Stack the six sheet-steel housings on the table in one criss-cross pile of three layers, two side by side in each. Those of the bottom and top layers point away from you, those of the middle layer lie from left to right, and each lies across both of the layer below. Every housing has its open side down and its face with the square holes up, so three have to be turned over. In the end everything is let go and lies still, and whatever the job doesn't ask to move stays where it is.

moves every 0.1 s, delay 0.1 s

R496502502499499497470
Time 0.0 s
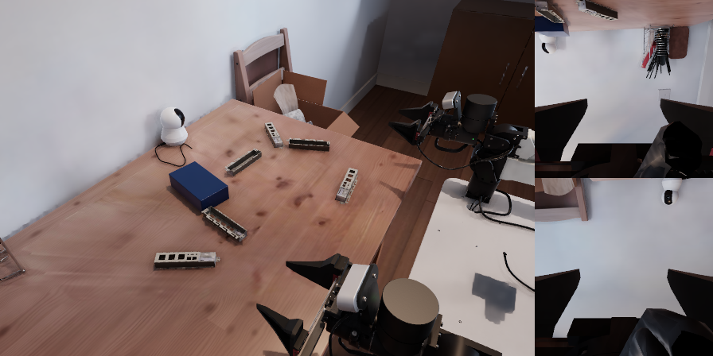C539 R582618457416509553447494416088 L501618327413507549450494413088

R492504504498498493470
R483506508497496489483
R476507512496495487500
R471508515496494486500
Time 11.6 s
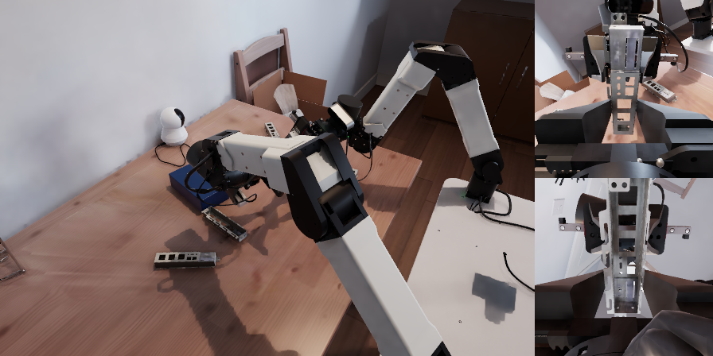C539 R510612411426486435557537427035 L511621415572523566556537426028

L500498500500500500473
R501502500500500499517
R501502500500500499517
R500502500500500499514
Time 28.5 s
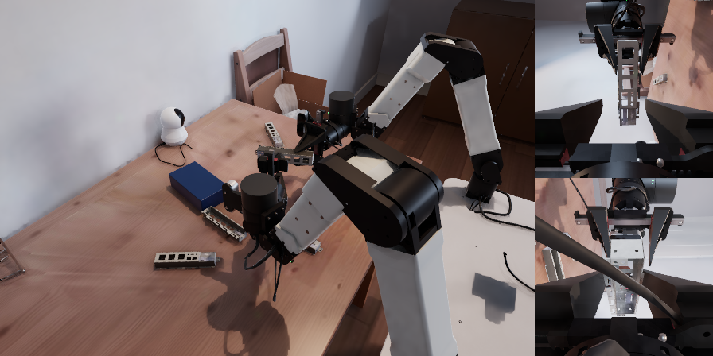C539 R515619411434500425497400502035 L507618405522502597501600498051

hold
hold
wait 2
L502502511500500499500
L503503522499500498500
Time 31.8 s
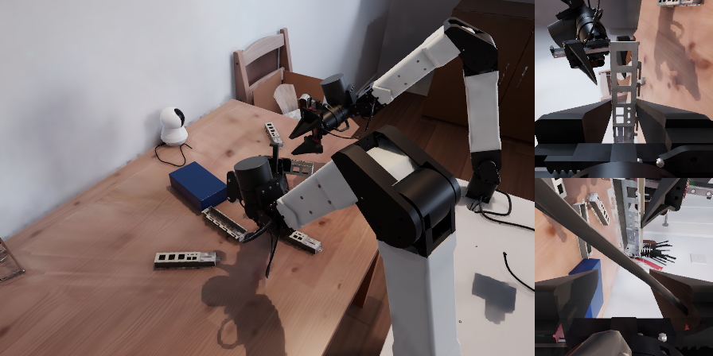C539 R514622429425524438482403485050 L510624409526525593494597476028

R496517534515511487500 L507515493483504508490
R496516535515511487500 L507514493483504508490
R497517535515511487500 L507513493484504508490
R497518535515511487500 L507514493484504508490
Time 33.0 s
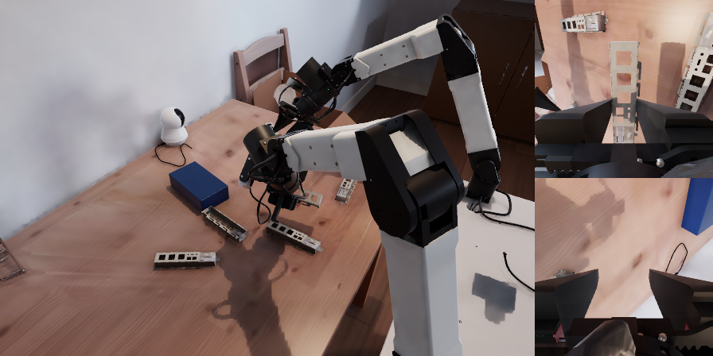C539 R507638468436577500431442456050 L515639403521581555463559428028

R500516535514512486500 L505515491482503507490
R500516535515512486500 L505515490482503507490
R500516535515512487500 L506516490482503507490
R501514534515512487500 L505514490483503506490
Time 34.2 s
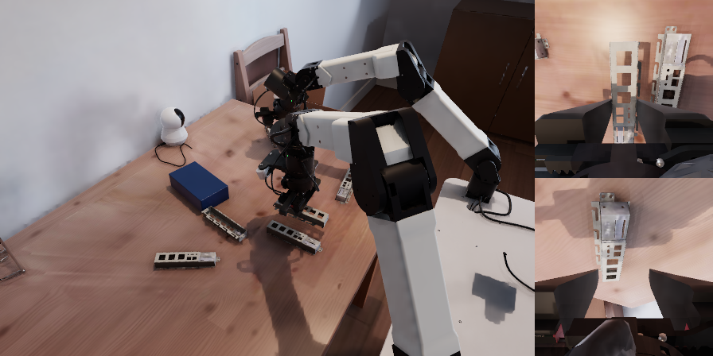C539 R504649495470582548407486465050 L519649399506599512448514416028

R504506509506506493500 L502504493491500502490
R504504509505506494500 L501503493492500502490
R505505508506507494500 L501503493492500503490
R505505508506507494500 L501504494491500503490
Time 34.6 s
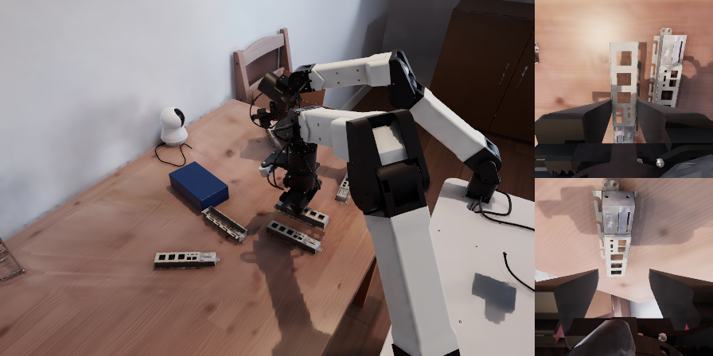C539 R503650498478580555405495469050 L519650399504600504446505416028

R505505505504505496500 L501503494493500502490
R505503502502503497500 L501502494496500501490
R504502502501502499500 L500500495
R504502502 L500500495
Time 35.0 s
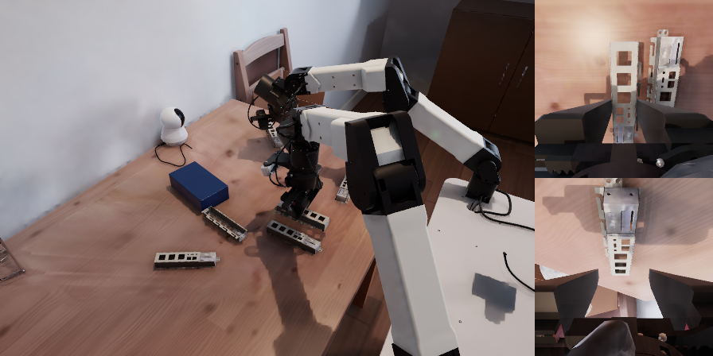C539 R504650499482579559404499472050 L520651399502600499445500416028

R503502502 L500500495
R502499502 L500500496
R502499502 L500499497
R502500501 L500499497
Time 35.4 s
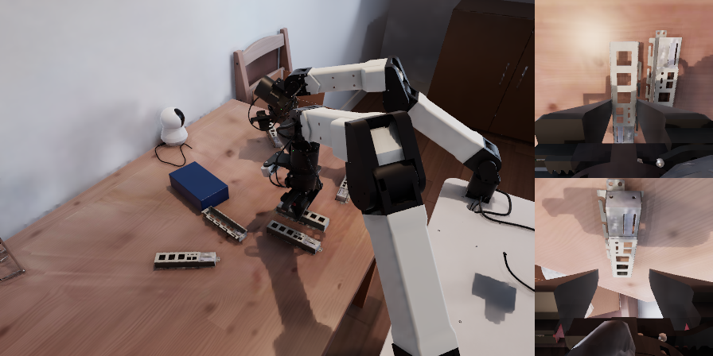C539 R504651499483579559404500472050 L520651398501600498445499416028

hold
hold
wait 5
R500508500 L501507500
R500517500 L502514500
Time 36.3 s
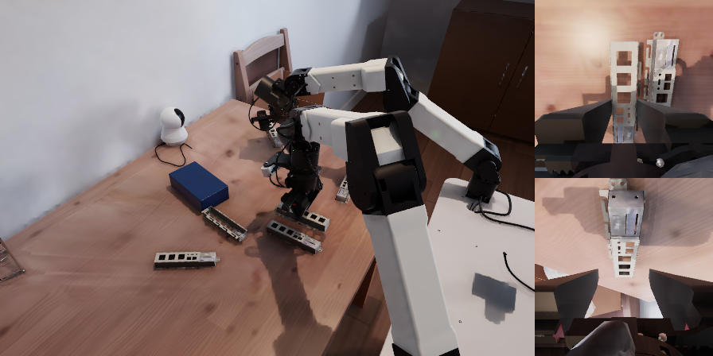C539 R505651500484579559404500473050 L520651397501600497446498416028

R499519500 L501515501
R499516500 L500514503
R499513500 L500510503
R499511500 L500509502
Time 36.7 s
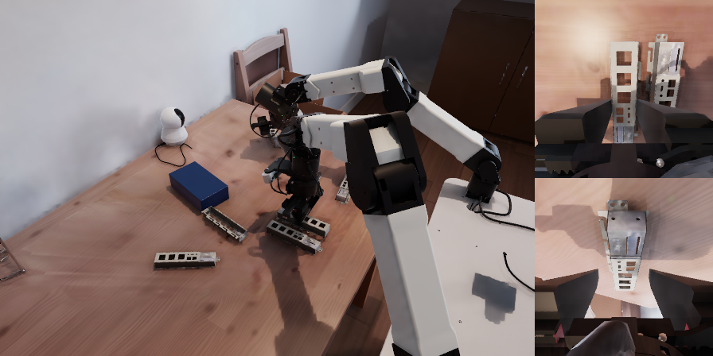C539 R505656500483579560404500473050 L520655397501600498446499416028

R499507500500500499460 L500507501500501500514
R500506499500500499460 L500506501499501500514
R501504499500500499463 L500505501499501500512
R500504499500500499473 L500504501
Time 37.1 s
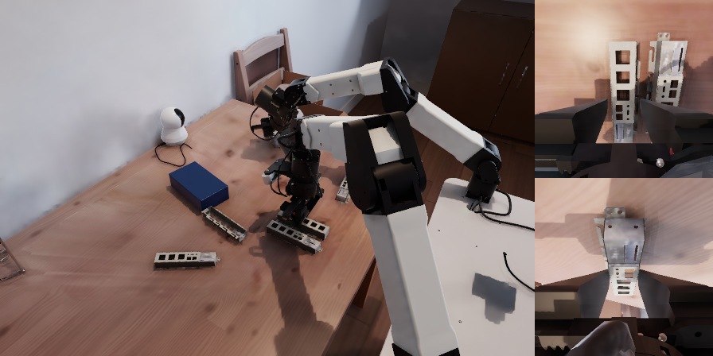C539 R504658500483578560404500473027 L520656397501600498446499416040

R500504499500500499473 L501504500
R500504499500500499473 L501504500
R501503498 L500503500
R500497498 L500497500
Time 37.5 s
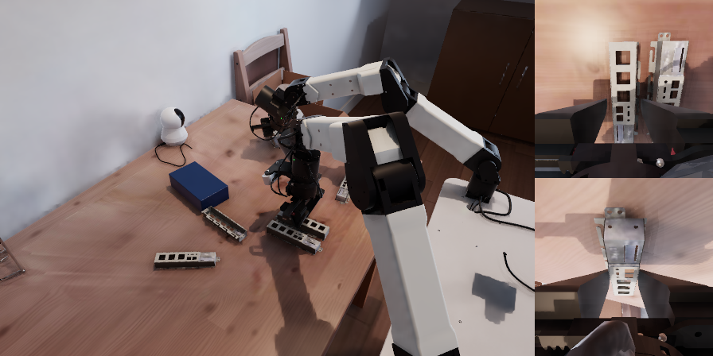C539 R504658500484578560404500474027 L520657397501600497445498416041

R500491498 L500490501
R500482497499498500490 L499481500
R499475496499497501490 L498476499
R500475486500489501490 L492479499501501501517
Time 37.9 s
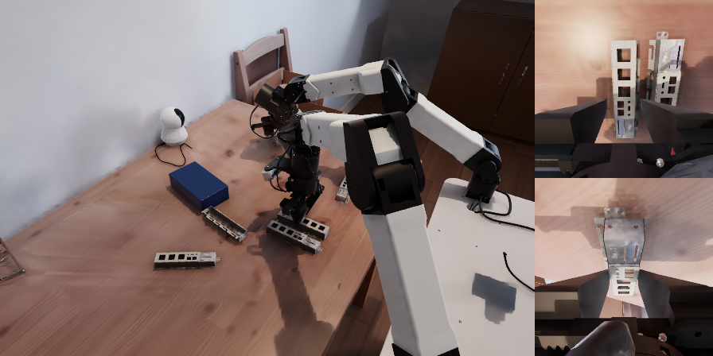C539 R505655499485579560404502473027 L520653398501600497445498416041

R500479477500483501490 L486483499503501502517
R497486469500479502490 L480490500503501503509
R497491466500477503490 L476494501503501504500
R498493464500477503490 L475497502504502504500
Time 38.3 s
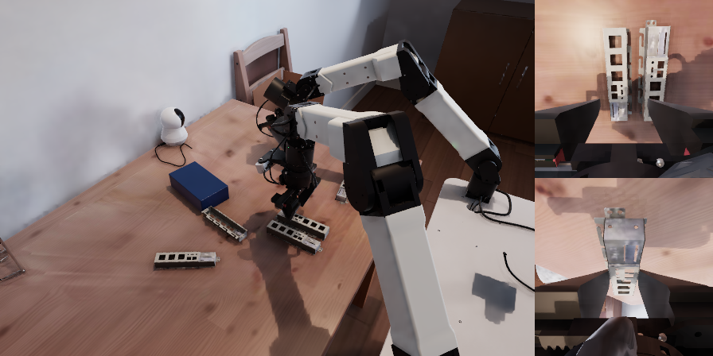C539 R508651490475580555411503455027 L515649397499600499444498417057

R497491465500477504490 L476499502504502504500
R496490464501477504490 L476499503504502504500
R497490464501477503490 L476499502503502504500
R497491463500477503490 L476500502503503504500
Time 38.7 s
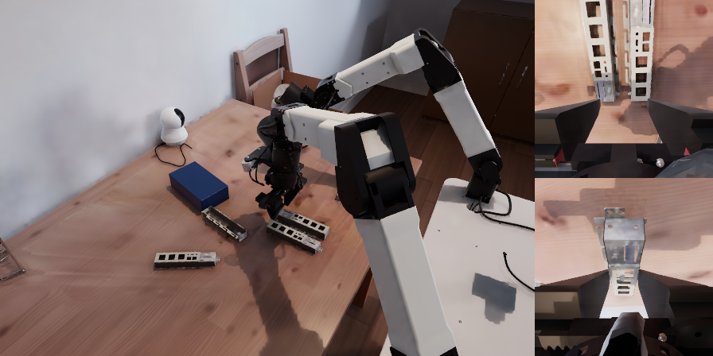C539 R510650476460580545426502432027 L506648398494600503442499418057

R498491463500477503490 L476501502503502504500
R499491463500476503490 L475501503503502504500
R499491462500476503490 L475500504503502503500
R498491462500477503490 L475500503503502503500
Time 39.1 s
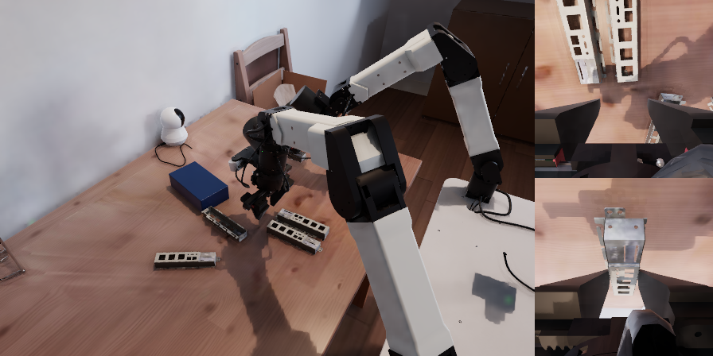C539 R512650462450580532448501415027 L497649398490599506440499420057

R499491461500477503490 L476500502504502504500
R500491461500476503490 L476500503504503504500
R500491461499476504490 L476500503503502504500
R500491461499476504490 L476501503503502503500
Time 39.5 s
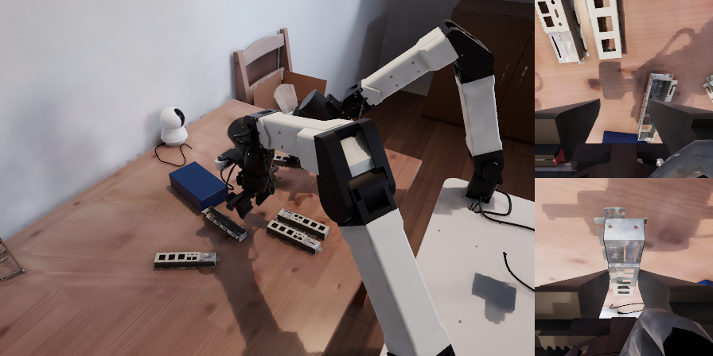C539 R514650448443581516473500404027 L488649398486598510438499421057

R500491460499476503490 L476501502503502503500
R501491460500476503490 L475500503504502504500
R502491460499477503490 L476500503504502504500
R503492460499477503490 L477500504504503504500
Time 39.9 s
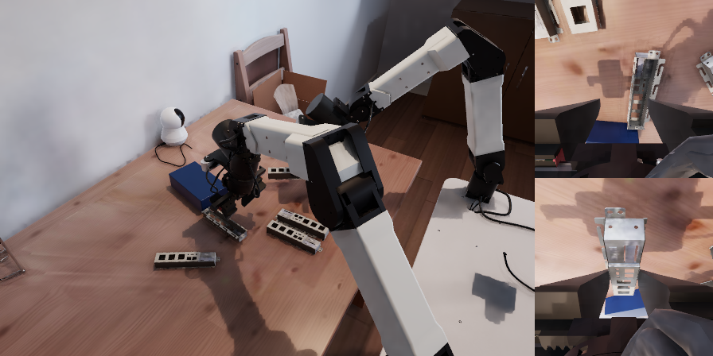C539 R516649434441580499501499400027 L479650398482597513437498423057

R503492459499476503490 L477500504504503503500
R504492459499476502490 L480500504504502503500
R504492459499476502490 L484500504504502503500
R505492459498476502490 L489499504504502503500
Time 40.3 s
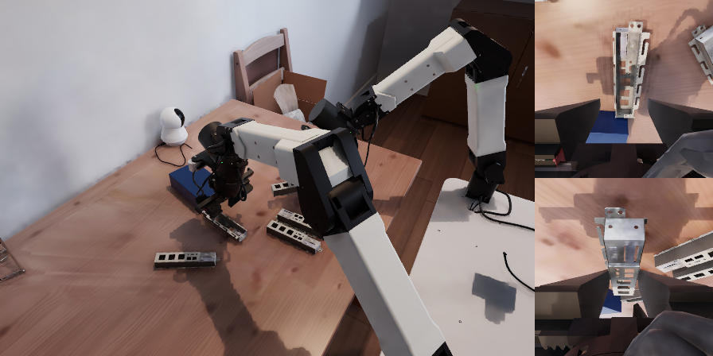C539 R518649420443580483528499404027 L472650399478596516435498424057

R504491458498476503490 L493499504503502502500
R505492458498476503490 L496500503
R505493460498477502490 L498499502
R503493473498484502490 L498499502
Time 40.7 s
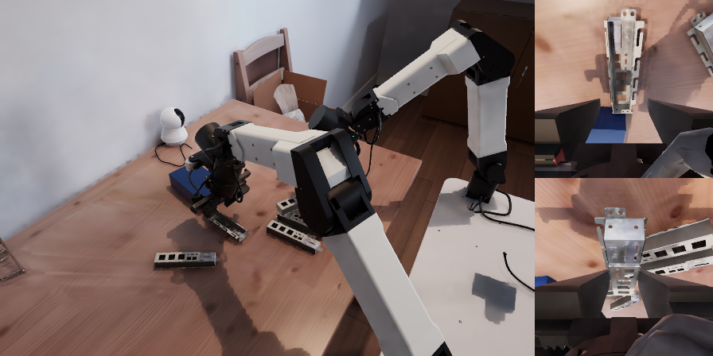C539 R521648406450580467553499415027 L469650399476595518433497425057

R503493477498486502490 L499499503
R503493477498486502490 L499499502
R504493475497485501490 L499499503
R503494480497488501490 L499499502
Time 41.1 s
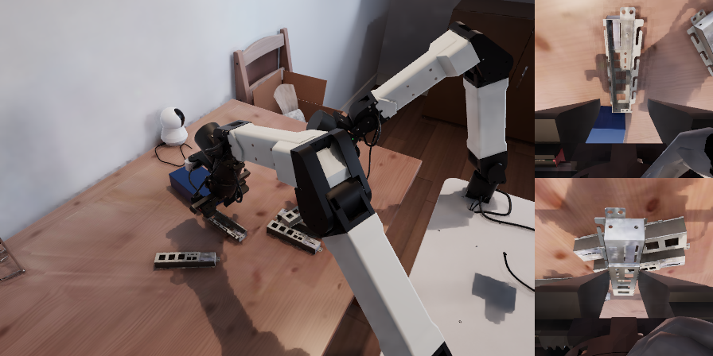C539 R522648399456580460566499425027 L469650399475595519433497425057

R502494484497489502490
R502494485497488502490
R502493485497488502490
R502493486497489501490
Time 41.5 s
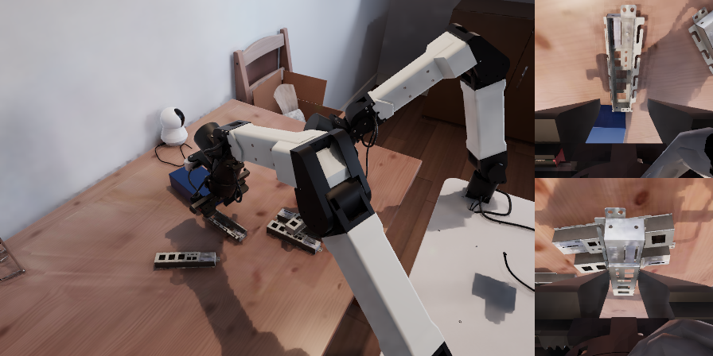C539 R523648394461580455574498433027 L469650399476595519433498425057

R502493486497490501490
R502493487497489501490
R503493487497489501490
R502494490497492502490
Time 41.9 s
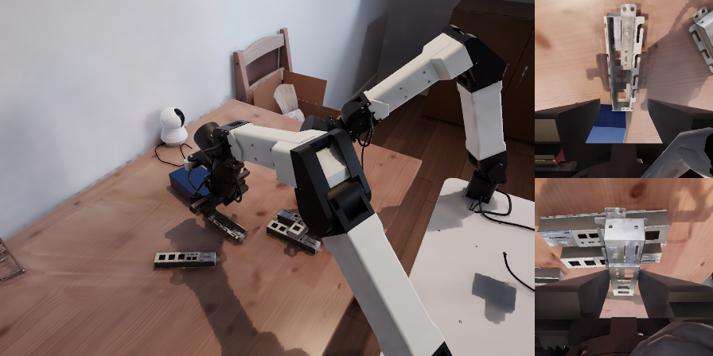C539 R523648392466580451581498441027 L469650400476595520433498425057

R502494492497495502490
R501494493497497501490
R501494493497497501490
R501493494497497501490
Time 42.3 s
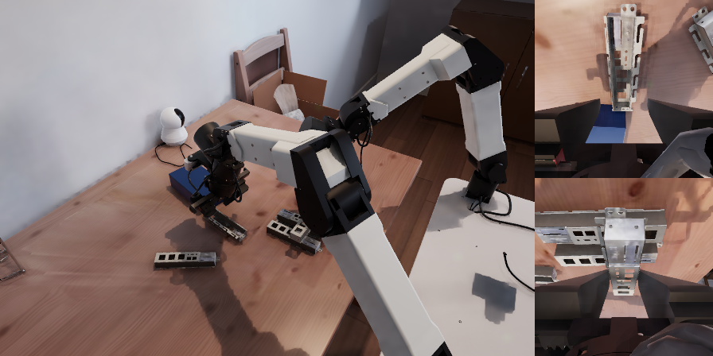C539 R524648391468580450583498444027 L469650400476595520433498425057

R500493495497498502490
R500494496497498501490
R499496497
R500497498
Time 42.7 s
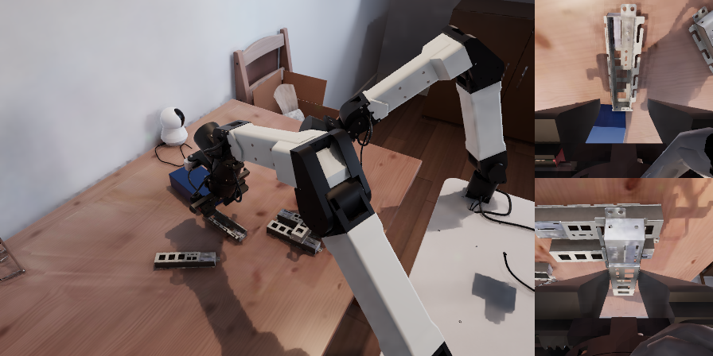C539 R524646389468579447584497446027 L469650400476595520433498425057

hold
hold
R499506500500501500490 L500509500
R499513499 L500517500
R498515500 L501520499
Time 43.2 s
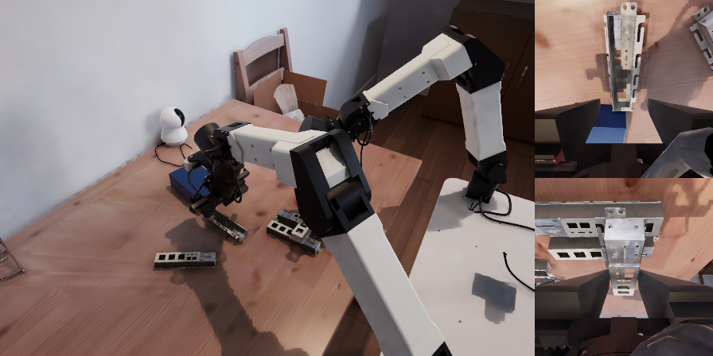C539 R524647389468578447584498446027 L469651400475595520433498425057

R499514500 L501518499
R499508500 L500512500
R499506500 L500509500
R499504500500501500514 L501505499500500499460
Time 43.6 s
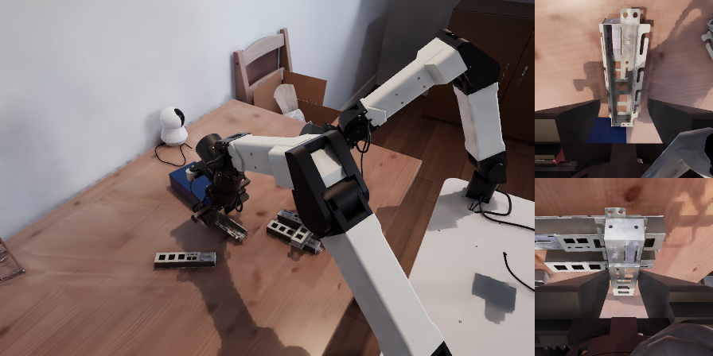C539 R524651389468578447584498446027 L469657400475595520433498425057

R499503500500501500514 L501504499500500499460
R499502500500501500511 L501503499500500500460
R500502500 L501503499499500500465
R500503500 L501503499499500500465
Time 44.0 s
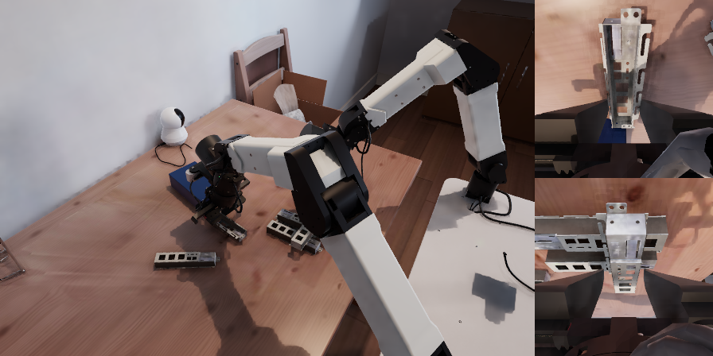C539 R523651389467578447584498446040 L469657400475595520433499425036

R500502500 L501503499499500499465
L501502499
R500496500 L501496499
R500490501 L501490499
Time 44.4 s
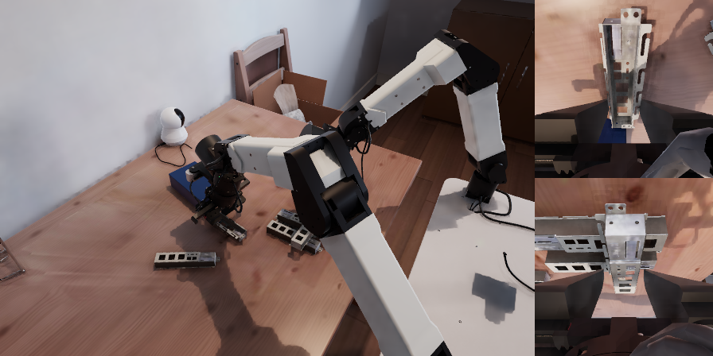C539 R523651389467578446584498445040 L469657400476595520433499425036

R500481501500501501500 L502481499500500499490
R500475502500500502500 L502472500501499498490
R498475504499499507511 L506470502504497491490
R497479506497499512511 L510471502507495486490
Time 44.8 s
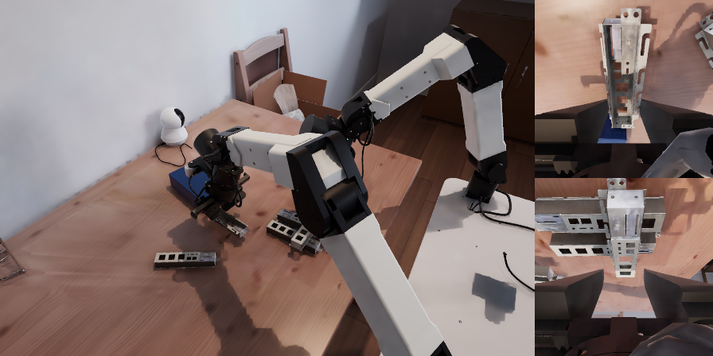C539 R523644389466577446584499445042 L470652400479596520434501425036

R495482508496498515506 L516480501507494481490
R493483509496497517500 L519487500506493479490
R493483509496497518500 L520487501507493479490
R493483509496497519500 L521485503508493479490
